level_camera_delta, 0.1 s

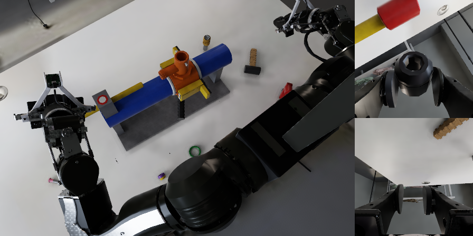R 369 695 651, -35 64 69, -89 -1 -45, 35. L -309 566 271, -51 60 62, -86 -41 -31, 43. Camera 852, 0 93 37, 100 0 0

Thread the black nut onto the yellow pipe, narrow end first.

R500500500500500500500 L555486531496532514486
